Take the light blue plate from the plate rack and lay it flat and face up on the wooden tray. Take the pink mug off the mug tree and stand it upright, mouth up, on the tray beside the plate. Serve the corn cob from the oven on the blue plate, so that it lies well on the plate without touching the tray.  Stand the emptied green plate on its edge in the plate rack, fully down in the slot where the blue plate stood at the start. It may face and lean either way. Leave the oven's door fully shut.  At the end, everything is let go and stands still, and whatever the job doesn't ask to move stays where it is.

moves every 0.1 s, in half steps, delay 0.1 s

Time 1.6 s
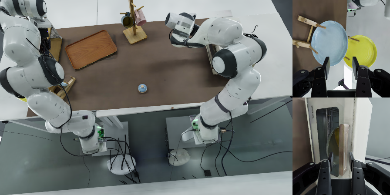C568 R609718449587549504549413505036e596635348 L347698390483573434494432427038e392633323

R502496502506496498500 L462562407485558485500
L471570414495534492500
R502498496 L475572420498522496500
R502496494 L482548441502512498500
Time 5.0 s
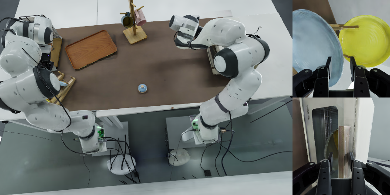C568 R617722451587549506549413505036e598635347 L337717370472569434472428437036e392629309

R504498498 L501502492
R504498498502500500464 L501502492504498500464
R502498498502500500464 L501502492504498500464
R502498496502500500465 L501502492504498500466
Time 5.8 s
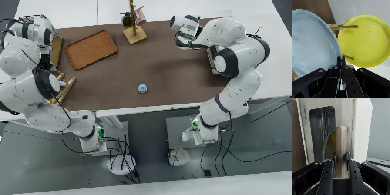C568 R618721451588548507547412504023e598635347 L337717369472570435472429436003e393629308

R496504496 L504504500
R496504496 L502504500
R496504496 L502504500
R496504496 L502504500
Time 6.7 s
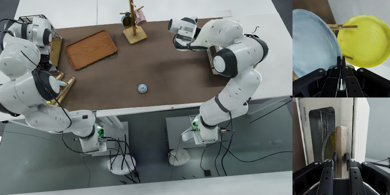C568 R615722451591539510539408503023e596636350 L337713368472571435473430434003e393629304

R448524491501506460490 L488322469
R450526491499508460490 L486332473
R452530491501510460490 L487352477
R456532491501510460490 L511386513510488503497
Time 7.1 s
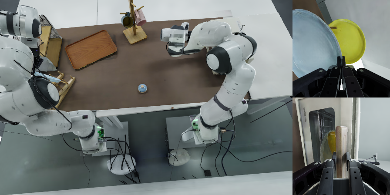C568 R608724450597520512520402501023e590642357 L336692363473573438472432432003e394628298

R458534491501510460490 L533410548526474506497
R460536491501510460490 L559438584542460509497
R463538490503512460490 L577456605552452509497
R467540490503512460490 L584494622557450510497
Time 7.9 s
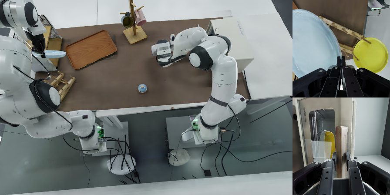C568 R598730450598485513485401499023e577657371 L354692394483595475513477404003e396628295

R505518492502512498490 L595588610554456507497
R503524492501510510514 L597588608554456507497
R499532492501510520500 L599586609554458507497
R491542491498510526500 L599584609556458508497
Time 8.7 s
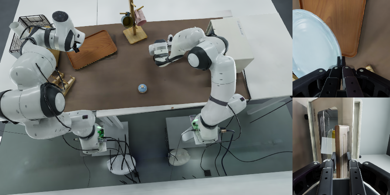C568 R594734449599496510496400499026e576659372 L382722429473593526555537425003e400629299

R462546494496506526500 L547628585526478506497
R436534492497506522500 L522634564514486505497
R410520490497506520500 L503636548506492502497
R404476490495506544500 L496624538
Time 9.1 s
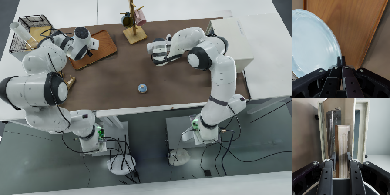C568 R590739448599505509505400500027e577658371 L389743436469589534562546436003e399630311

R396434489494504570500 L492610532
R398408493493500584500 L490568529
R424374495493498582500 L490532529
R472394498493496554500 L488504531501500508497
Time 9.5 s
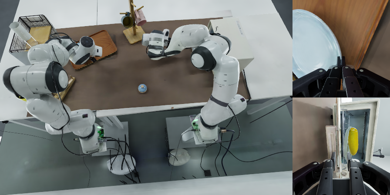C568 R575733447592539507539408501026e580652366 L390758435471590533563544436003e397632321

R502436498492496528500 L486488533501500508497
R512480493491496509500 L486486535501500508497
R507508490490496501500 L486490529499500508497
R503512490490496499500 L489496521500500506497
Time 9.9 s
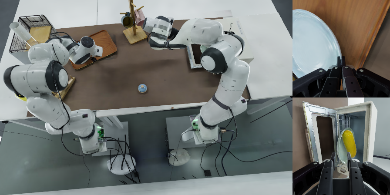C568 R575724448586550507550413501026e585644359 L389756438469589534562546437003e397632323

R500504494492496499500 L493504512
R500496498494498502500 L500508506
R500494500 L502506500
R500494500 L504502498
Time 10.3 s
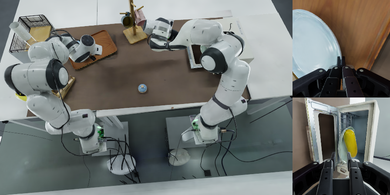C568 R575726447587550507549413504026e585644359 L388757440468588534561547436003e396633325

R500492502 L504498496
R498492502 L502496496
R498492502 L500494496
R498494500 L498494496
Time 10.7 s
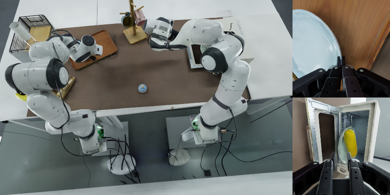C568 R575725447586550507550414504026e585644359 L388757440468588534561547436003e396633325

R500496498 L498494496
R500496498 L498494496
L498494496
L498496496
L498496496
L498496496
L498496496
L500496496
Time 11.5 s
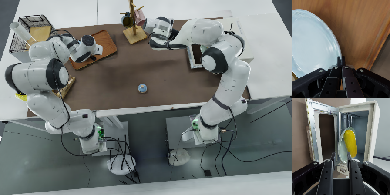C568 R575725447586551507550414504026e585644359 L388757440468588534562547437003e396633325

L500500496
L500502494
L500502494
L500502494
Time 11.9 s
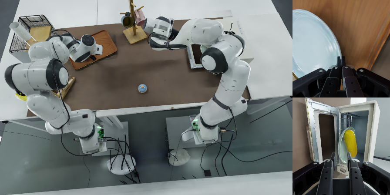C568 R575725447586551507550414504026e585644359 L388756440467588534561547437003e396633325

hold
hold
hold
hold
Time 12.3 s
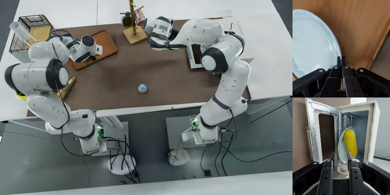C568 R575725447586550506550414504026e587642357 L388756439467588534561547437003e396633324

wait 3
R523502485497492516500 L500514500496500496497
R544504473494486532500 L502528498492500494497
R581504453490476557500 L502534500492500494497
R612496435489468575500 L502540502494500494497
R629506430493468574500 L502536506494500494497
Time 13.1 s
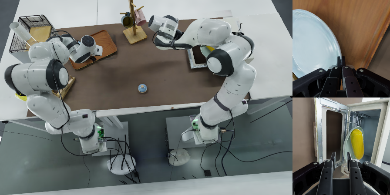C568 R580728444570571507569430516026e592636345 L388758438468589533562546436003e396633324

R633520430498472564500 L501532510496500494497
R602550448503480540500 L503524512496500494517
R564578472505488520500 L503520514498500494517
R523568491503494508500 L503518514498500494517
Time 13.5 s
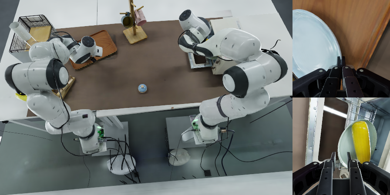C568 R599731435548587513583450525026e600629322 L388759438468589532562545436015e396633325

R500548504502496504500 L503516514498500494500
R495520516 L514490505498500494505
R495508522 L522464495
R496506524 L547428485498518506507
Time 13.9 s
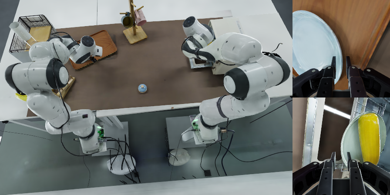C568 R600736433547587513583451526026e601628320 L388759438470590530564543436024e397633324

R496506524 L572396473495532518500
R499506520 L608378465494552534500
R501506516 L633372458493564544500
R501504514 L651386462493568548500
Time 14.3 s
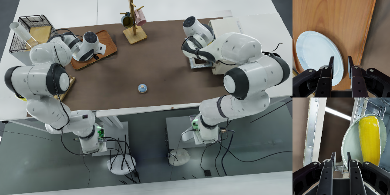C568 R599737435546588514584452526026e601628321 L403746438469588536542547422027e400631317

R499502510 L652402468495568550500
R497500508 L651420484499564548500
R498498504 L650430502501560548500
L651438520503556546500
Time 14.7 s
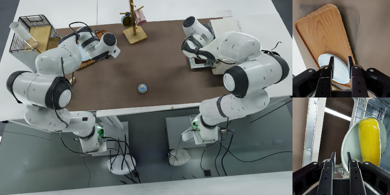C568 R599737436546587515584452526026e601628323 L428733435464581546502550414027e405629309

L656444532505554544500
R502498496 L663456545507552543500
R502498496 L667466555507550541500
R502498496 L670476565509548541500
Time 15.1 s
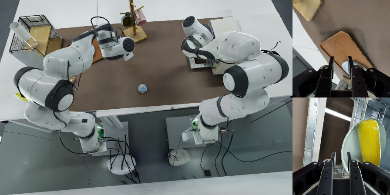C568 R599737436546587515584451526026e601629323 L452724438463571560467551420027e409631313

R502498496 L672480573512548539500
R502498496 L671484585516546539500
R502498496 L670486593518546537500
R502498496 L663488609524544538500
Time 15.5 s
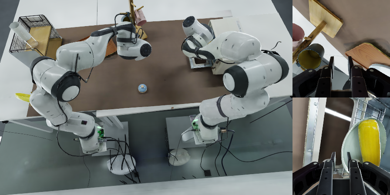C568 R599737436546587515584451526026e601629323 L477721447468559574438547437027e415636327

R502498496 L659490618526544538500
R502498496 L635496641532544538500
R502498496 L616502658535544540500
L574510661534534534500
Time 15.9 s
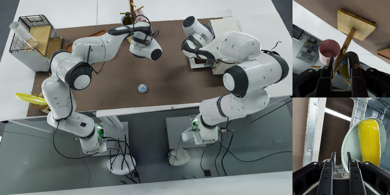C568 R599737436546587515584451526026e601629323 L498719465479541589417540462027e422646342

L546514655530528526500
L518514631519518515500
L501510610512512507500
L503496572508506503500
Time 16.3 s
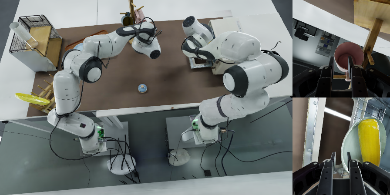C568 R599737436547587514583451526026e601629323 L499725484484530594409534474027e426657353

L509484541506506500500
L515480519506506500500
L515480509506506500500
L513482509506504500500
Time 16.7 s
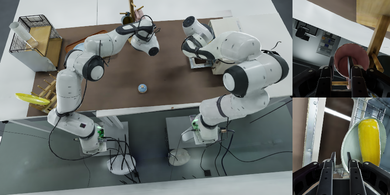C568 R599737436547587514583451526026e601629323 L499725489485529594409534475027e427660356

L514484507506504500500
L512488507
L510494505
L506498502
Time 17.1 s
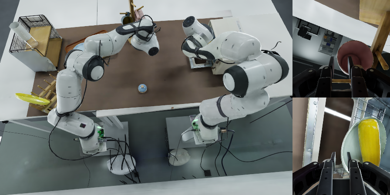C568 R599737436547587514583451526026e601629323 L500723489486527595408533477027e427660356

L504502500
L502504500
hold
hold
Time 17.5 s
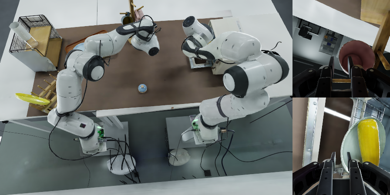C568 R599737436547587515583451526026e601628323 L501723489486527595408533478027e427660356

hold
hold
hold
hold
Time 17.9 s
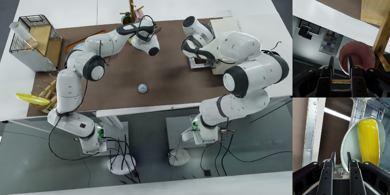C568 R599737436547587515583451526026e601628323 L501723490486527595409534478027e427661356

R506512500 L497502514
R512524503 L496504528
R516532505 L494506536
R517538509 L493512542
R515542515 L493514542
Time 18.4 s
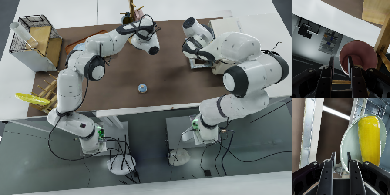C568 R602739435548587514582450526026e601628323 L500723493486526596409535477027e427663358

R513544519 L493514540
R507538520 L494510538
R501532520 L494508536
R497526522 L496506526
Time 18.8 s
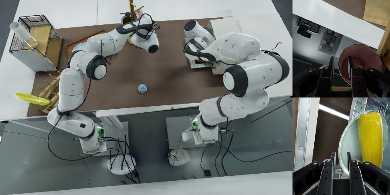C568 R604741434548586514582450526026e601629323 L500725497486526596410536477027e428666360

R495524522 L497504518
R495522522 L497502512
R495522522 L497500508498502504500
R497520518500500504474 L498498506498502504472
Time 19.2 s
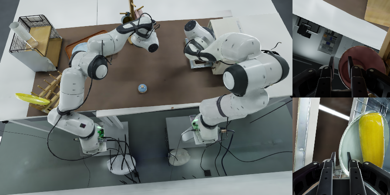C568 R604743435548587515583450526026e601629324 L500726499486526596409536477027e428668361

R497514516498500504474 L496500504498502504472
R497506512500500502475 L496502504498500502474
R497498510500500500490 L496502502498500502491
R494500506 L496504500498500500493
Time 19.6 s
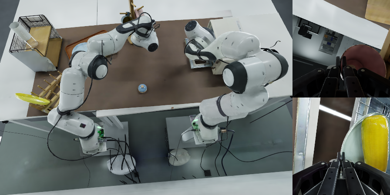C568 R604745437547587514583451526004e602629327 L500725500486526596409534478006e428668361

R494498504 L498502500498500500494
R494498504 L498502498498500500494
R494498502
R496500500
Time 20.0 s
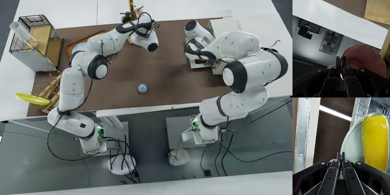C568 R604745437546587515584451525004e602629327 L499725500486526596408533478006e428668361

R496498498
R496498496
R496486496 L500496498
R498476496 L500490498
R500464494 L502486498
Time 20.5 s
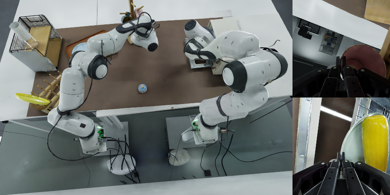C568 R603744438546587515583451526004e602629327 L499725500486526595408534478006e428668362

R505454492 L502480498
R507458488 L516474503500504500494
R509464485 L530466508500510500494
R509472481 L541462511502512500494
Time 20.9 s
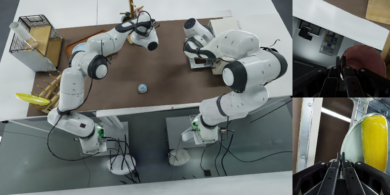C568 R602741440547587516583451526004e601629327 L501724500489528595408534480006e428669362

R509476479 L549460515502514500494
R509476479 L553464515502514500494
R509476479 L559470516502516500494
R509476483 L561472518502516500494
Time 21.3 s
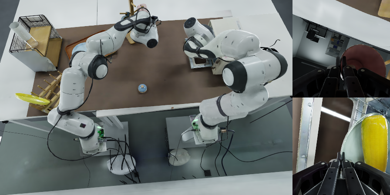C568 R602741439547587514583451526004e601629327 L508718502498528596407534488006e428670362

R507480486 L563474518502516500494
R507488488 L561472518502514500494
R505498490 L561472518502514500494
R503506492 L547480513502508498494
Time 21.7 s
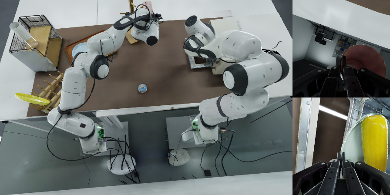C568 R603737438547587515583451526004e601629324 L516715504506528596406533497006e429673364

R502510494 L531486510
R500508500 L520494505
R500504502 L516496503
R500502506 L514494501
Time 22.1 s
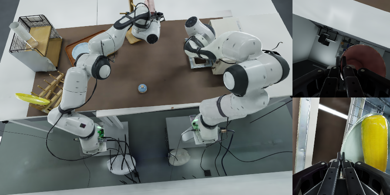C568 R604738436547587514583451527004e601629323 L518714505509528596406534499006e431676365

R500502506 L514492499
R500502506 L510494499
R498502506 L506496500
R500502506
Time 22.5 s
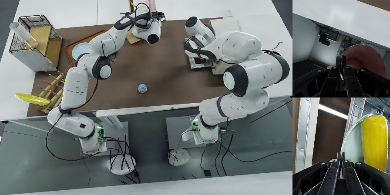C568 R603738437547587514583451526004e601629323 L520713505509527596406535499006e431677365

R500502504 L496500502
L496500502
hold
hold
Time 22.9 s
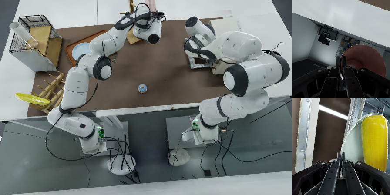C568 R603738437546587514583451526004e601629323 L520713505508527596406534498006e432678365

hold
hold
L510498469
L520498441
L521498393495490480494
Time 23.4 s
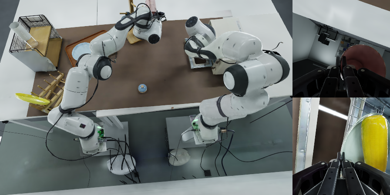C568 R603738437546587514583451526004e601629323 L522713504508527596406534499006e432676364

L515494355491480457494
L496490339484468435494
L474488336481462423494
R470502498 L442490346481458415494
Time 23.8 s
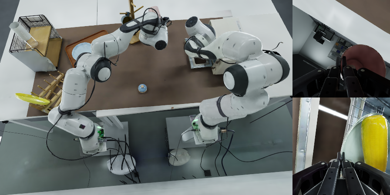C568 R603738437546587514583451526004e601629323 L529714485505532594421559484006e433667357

R442502496 L419496355484456413494
R404502492 L399502361486454411494
R378500490 L384506364488454411494
R365498487 L362506369492452409494
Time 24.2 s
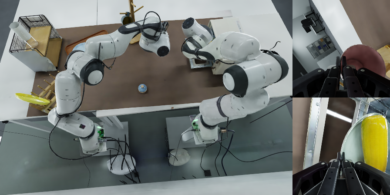C568 R594739436546587517583451527004e600629324 L524713467502540592463586464006e428652347

R362496489496504500496 L346506372494450409494
R359490481496490504496 L325506379496450412494
R360486471497476508496 L313506384496450412494
R367480455497456508496 L296508395498448412494
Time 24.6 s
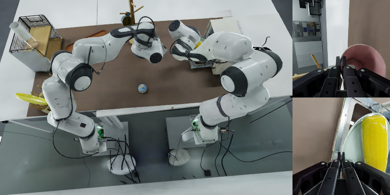C568 R573738433543588520582452531004e598629325 L508714453498543590517589458006e419640334

R373474444497440508496 L284510404498446414494
R388470437498428504496 L273512419497446418494
R404466428500424502496 L268514431497444422494
R415468426502422500496 L269516449497442426494
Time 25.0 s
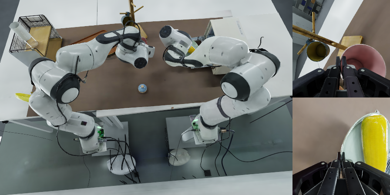C568 R552737427531590530569456558004e597629320 L481715445494546588562571467006e411632318

R417470427502422498496 L272518459497440428494
R416472433502420498496 L279522476494438432494
R416476437502420498496 L286526488492436433494
R413478444500422498496 L295528507492432435494
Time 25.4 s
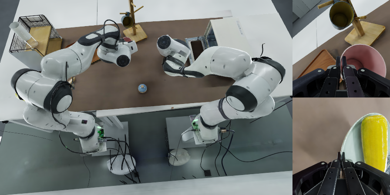C568 R537735419516590541540456580004e599628311 L451717445484552584589544490006e406629308

R413480452500422500496 L306532522492430437494
R408482460500422500496 L319534541492426439494
R404482464500422500496 L330540555492424441494
R400486470500422500496 L350546585492422443494
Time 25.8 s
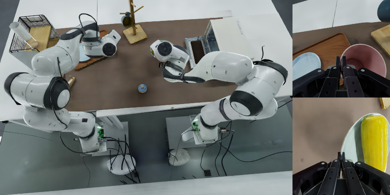C568 R523733413499589545505455589004e601628309 L423719451471563572596516524006e403630311

R391490473500420500496 L363552609493418447494
R381498480498420500496 L387566607493426457494
R373504488496420500496 L409578600494436466494
R360508499496420500496 L444590567498456476494
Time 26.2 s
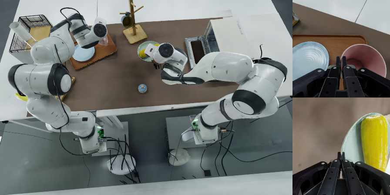C568 R508732408481589542469454584004e601628313 L405726466463574557582498557006e400633325

R347508508496420500496 L464592536501472486494
R353510513498428500496 L477566511503484492494
R359510515498434500496 L480532499504490498494
R399510514498456500496 L480502497506494500494
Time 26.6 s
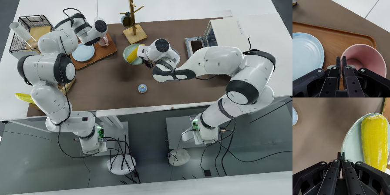C568 R490732408468589531440455567004e595629322 L403739471462578551576495565006e400638336

R433506510498474500496 L480488495506496500494
R462502506498488500496 L480488493506496500494
R476496500498494502496 L479492491506496500494
R480494497 L481494489506496500494
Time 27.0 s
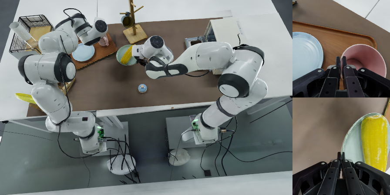C568 R484734410466590528435456561004e591630327 L403738472462577551575494566006e400638337

R482494497 L487496487
R484496497 L495498486
R490500499 L499498486
R494504502 L501498488
